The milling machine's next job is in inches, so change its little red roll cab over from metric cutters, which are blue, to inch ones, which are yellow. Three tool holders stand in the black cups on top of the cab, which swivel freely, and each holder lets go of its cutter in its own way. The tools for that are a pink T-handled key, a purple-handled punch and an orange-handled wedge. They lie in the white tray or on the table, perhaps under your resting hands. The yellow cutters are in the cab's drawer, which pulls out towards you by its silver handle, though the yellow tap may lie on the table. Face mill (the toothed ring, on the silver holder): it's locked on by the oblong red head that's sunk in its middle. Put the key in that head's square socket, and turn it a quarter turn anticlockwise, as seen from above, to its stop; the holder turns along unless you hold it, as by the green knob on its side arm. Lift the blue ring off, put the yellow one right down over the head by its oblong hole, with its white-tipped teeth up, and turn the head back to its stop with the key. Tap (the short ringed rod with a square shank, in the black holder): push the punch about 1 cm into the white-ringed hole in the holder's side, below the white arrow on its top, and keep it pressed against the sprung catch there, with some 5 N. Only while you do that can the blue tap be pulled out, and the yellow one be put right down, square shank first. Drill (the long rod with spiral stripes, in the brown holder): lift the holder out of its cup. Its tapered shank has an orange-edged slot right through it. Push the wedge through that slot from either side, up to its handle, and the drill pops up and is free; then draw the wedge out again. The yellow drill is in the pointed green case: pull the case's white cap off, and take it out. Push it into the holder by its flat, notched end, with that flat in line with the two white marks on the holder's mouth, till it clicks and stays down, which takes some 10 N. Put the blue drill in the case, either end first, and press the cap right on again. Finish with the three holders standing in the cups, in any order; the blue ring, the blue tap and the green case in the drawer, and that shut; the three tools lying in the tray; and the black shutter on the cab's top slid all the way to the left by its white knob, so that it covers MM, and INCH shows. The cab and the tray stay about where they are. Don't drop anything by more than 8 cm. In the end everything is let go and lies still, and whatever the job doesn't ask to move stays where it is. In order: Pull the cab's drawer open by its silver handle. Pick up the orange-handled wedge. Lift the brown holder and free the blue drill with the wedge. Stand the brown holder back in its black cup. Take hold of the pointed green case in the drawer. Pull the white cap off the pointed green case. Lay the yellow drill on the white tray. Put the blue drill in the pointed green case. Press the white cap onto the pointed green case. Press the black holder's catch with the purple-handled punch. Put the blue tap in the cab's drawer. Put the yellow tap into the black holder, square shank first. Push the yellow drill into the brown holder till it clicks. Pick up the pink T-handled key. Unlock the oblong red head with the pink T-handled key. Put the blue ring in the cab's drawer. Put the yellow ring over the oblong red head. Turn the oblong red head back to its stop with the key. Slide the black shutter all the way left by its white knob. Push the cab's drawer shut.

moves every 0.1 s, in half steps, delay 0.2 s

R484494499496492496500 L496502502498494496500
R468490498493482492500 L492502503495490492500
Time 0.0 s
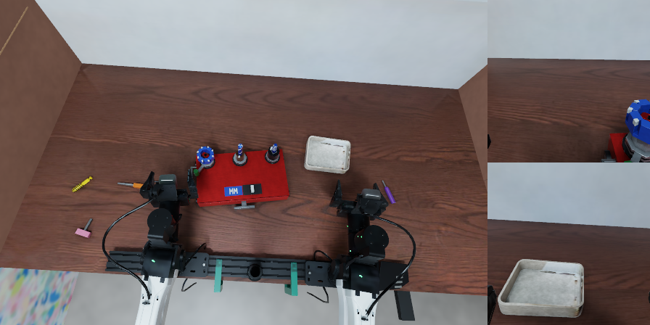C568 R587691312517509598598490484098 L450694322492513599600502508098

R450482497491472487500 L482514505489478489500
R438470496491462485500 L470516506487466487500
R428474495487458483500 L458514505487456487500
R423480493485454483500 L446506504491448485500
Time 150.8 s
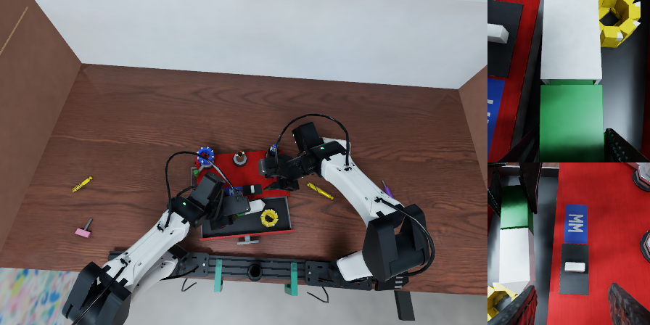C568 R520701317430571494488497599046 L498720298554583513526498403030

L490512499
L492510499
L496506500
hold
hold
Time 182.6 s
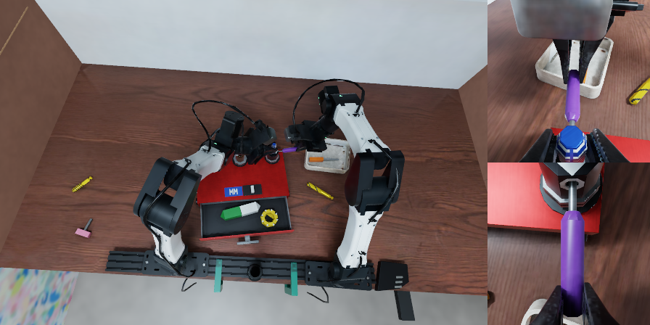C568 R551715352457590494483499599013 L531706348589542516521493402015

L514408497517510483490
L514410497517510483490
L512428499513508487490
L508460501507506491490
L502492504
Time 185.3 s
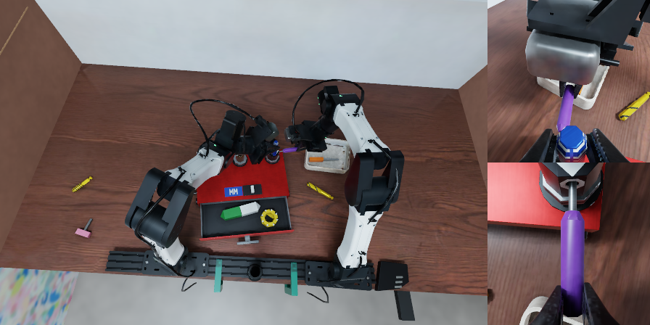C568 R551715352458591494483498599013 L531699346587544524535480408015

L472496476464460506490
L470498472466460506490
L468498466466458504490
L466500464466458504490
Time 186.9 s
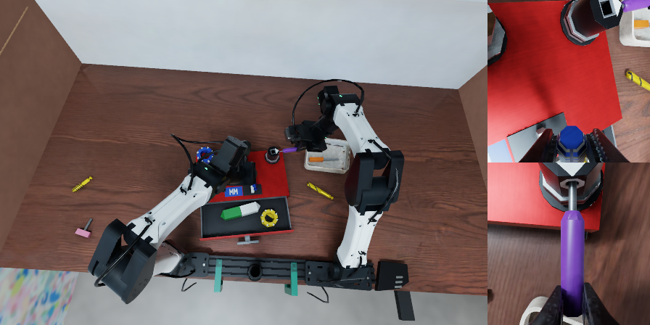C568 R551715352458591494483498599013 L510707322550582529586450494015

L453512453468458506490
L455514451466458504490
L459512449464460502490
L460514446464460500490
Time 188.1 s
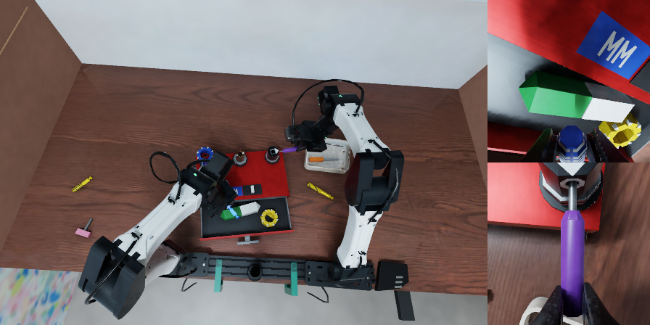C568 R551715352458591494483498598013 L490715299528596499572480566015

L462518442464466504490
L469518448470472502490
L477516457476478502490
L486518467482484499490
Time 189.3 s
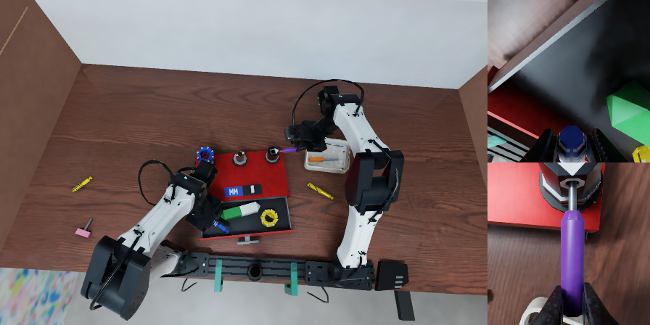C568 R551715352458591494483498598013 L482722288527595482554501584015

L500502494
L497502492
L497502492
L499502492
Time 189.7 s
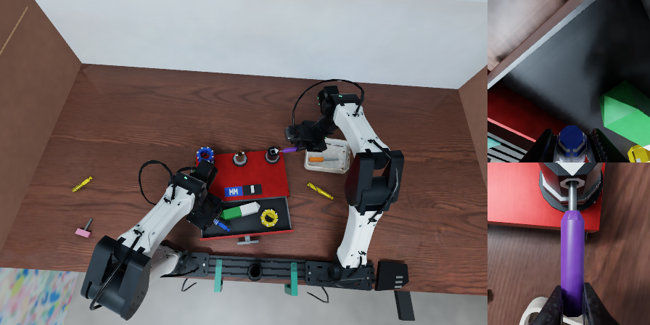C568 R551715352458591494483498598013 L483722289528595483553500585015

L497502492
L498502494
L500500496
hold
hold
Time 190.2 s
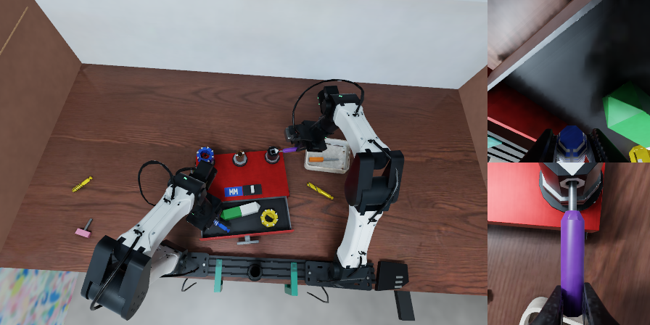C568 R551715352458591494483498598013 L483722288528594482553501585015

hold
L492502503505502510490
L486508507509506517490
L485516509511504521490
L485520511512502523490
L487532509507498518490
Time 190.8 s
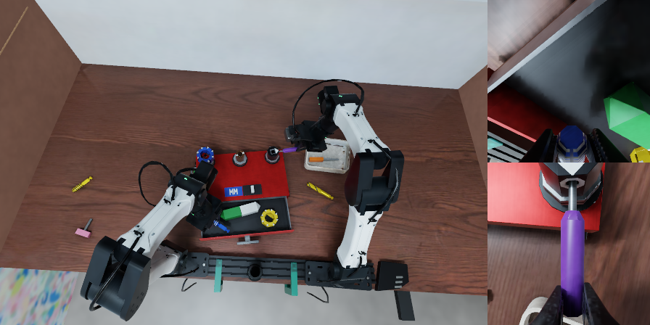C568 R551715352458591494483498598013 L482723288525595483554501584015

L486542507505496514490
L488544501501498512490
L490542499499500510490
L494530502501502508490
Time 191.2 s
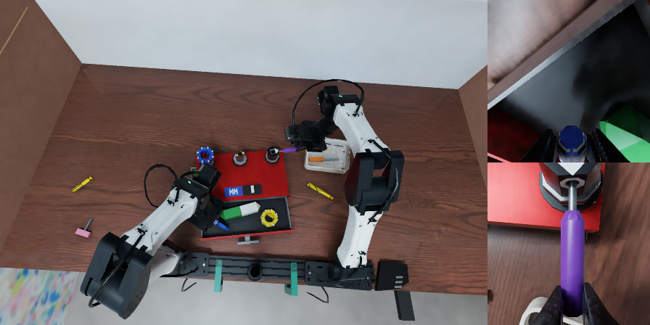C568 R551715352458591494483498598013 L481728290521597487552500585015

L496520504502502506490
L496512504502502506490
L496508502502502506490
L494506500500502506490
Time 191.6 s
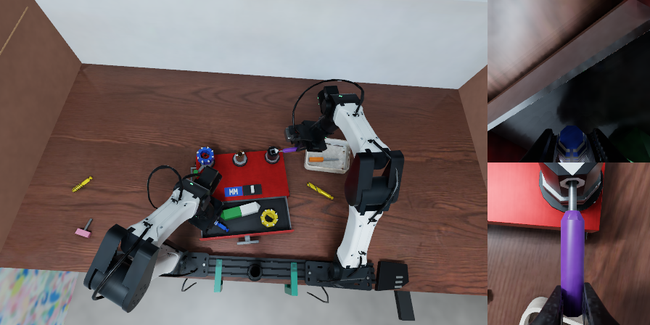C568 R551715352458591494483498598013 L481731290521597488552499586015

L494506500500502506490
L496506500500502506490
L496506500500502506490
L496506500500502506514
L496504502500502504512
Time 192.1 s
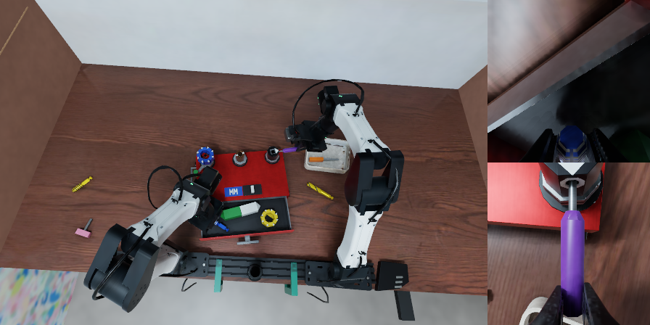C568 R551715352458591494483498598013 L481732290520597488552500585015

L498502502500502504509
hold
hold
hold
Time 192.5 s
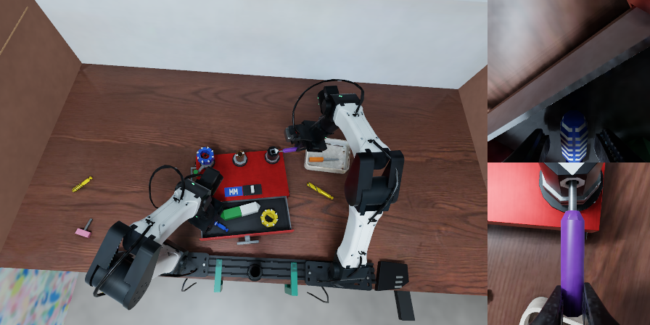C568 R551715352458591494483498598013 L481733290518598488553501585026

L505492510504500498500
L509484513506500496500
L511466521510500493500
L514448527514500493500
L512428529515500491500
L506418524512498493500
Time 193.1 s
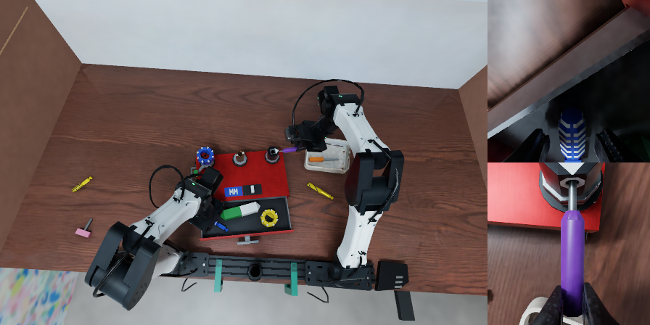C568 R551715352458591494483498598013 L481730291518598490553499585026

L477426524510490495500
L452438529508484497500
L458458525508488497500
L450472525506490498500
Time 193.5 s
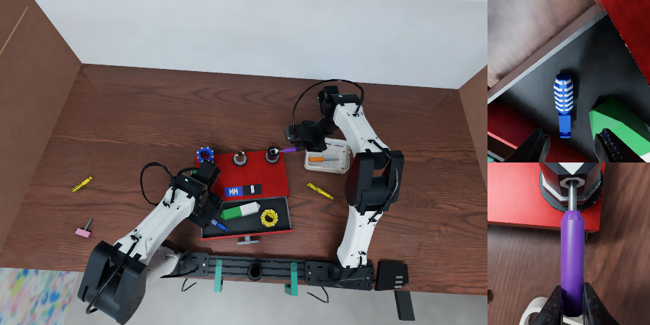C568 R551715352458591494483498598013 L478720293519598492547498588026

L437480522504486500500
L421482523504480500500
L437484522504488500500
L435484522504490500507
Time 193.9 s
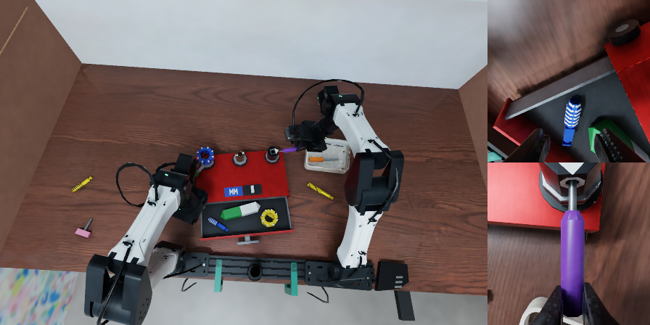C568 R551715352458591494483498598013 L467718295520598493535499594026

L427486523502488500507
L415486522502486502500
L435488518502492502500
L433488520504494502500
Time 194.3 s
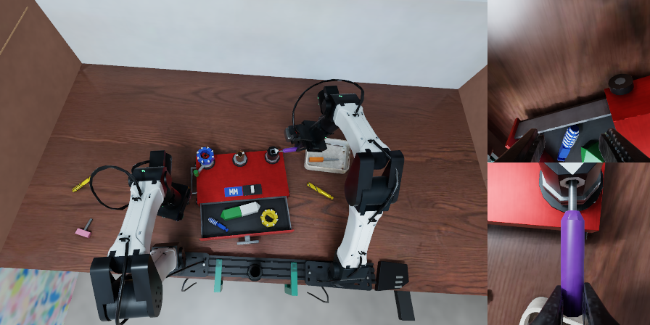C568 R551715352458591494483498598013 L456717298520598495522500597033

L427486525506490502500
L414486528506486504500
L431486525506492504500
L429488523506492504500
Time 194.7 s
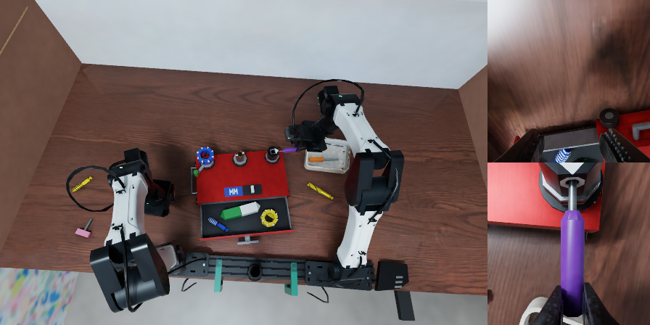C568 R551715352458591494483498598013 L444717301520598497513500599033

L421488523506488504500
L407488524506484504500
L425488521506488504500
L425490523506488504500
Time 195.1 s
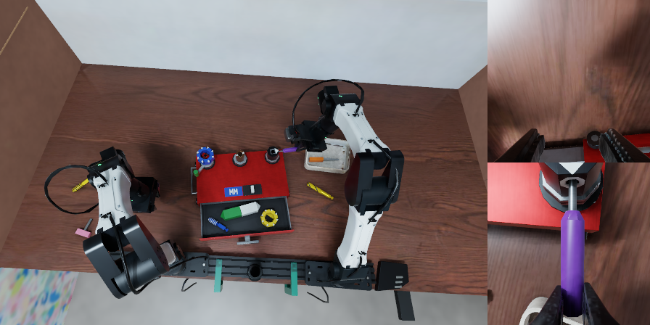C568 R551715352458591494483498598013 L433717303520598499503501600033

L417490523504484504500
L406490526504478504500
L427492521504484506500
L427492519504482504500
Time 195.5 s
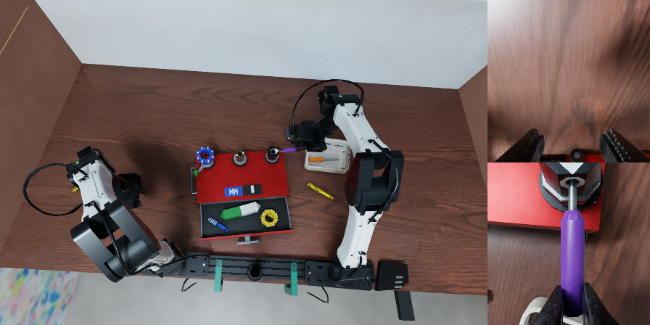C568 R551715352458591494483498598013 L421716306519598501492501600033

L419492519504476504500
L403492522504470502500
L433492514502478502500
L433492516504478502500
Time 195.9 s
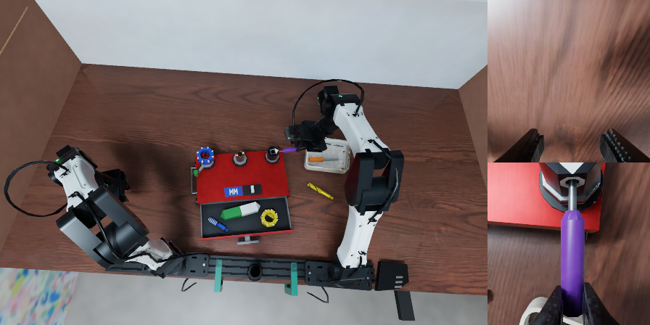C568 R551715352458591494483498598013 L409717310518598504481500598033

L425492519504474500500
L407494520504470500500
L407496520504468500500
L411496518504470500500
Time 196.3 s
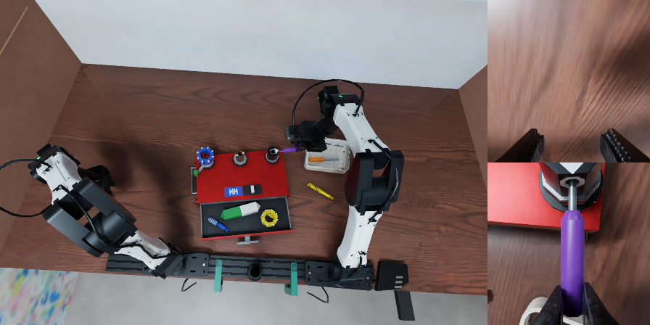C568 R551715352458591494483498598013 L397717313516599507470499595033

L409496518504470500500
L433496512502476500500
L433498512502476500500
L427496513502474500500
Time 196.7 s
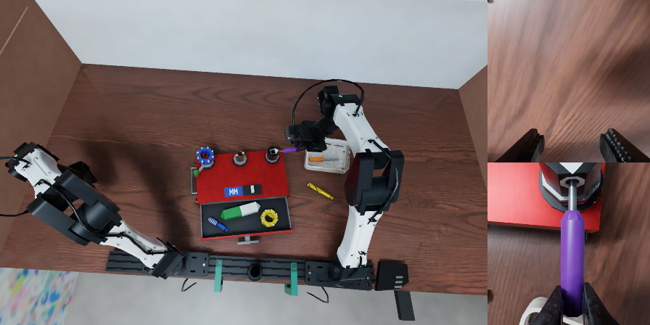C568 R551715352458591494483498598013 L383718316514599509457498590033

L409500516504470502500
L432500508504474500500
L434502508504474498500
L434502508502474498500
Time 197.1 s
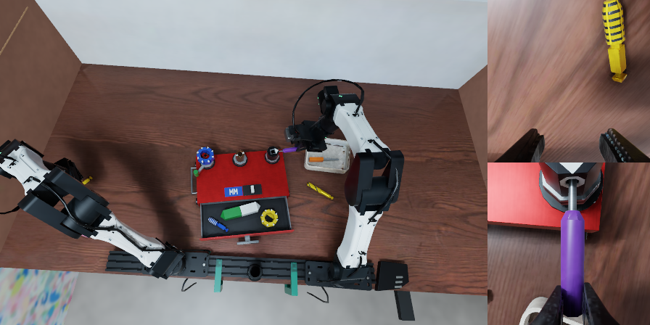C568 R551715352458591494483498598013 L372719320511599511447497585033

L429504511504474500500
L444506504504476498500
L462512502502482498500
L474518502502486496500
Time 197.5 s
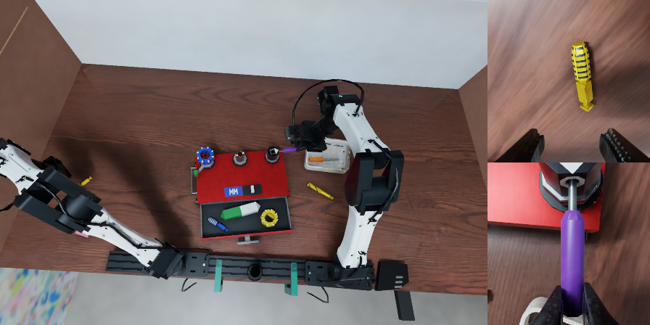C568 R551715352458591494483498598013 L362720322510599512438497579033

L482522501502488496500
L484520501502490496500
L486514499502490496500
L488510499502492498500
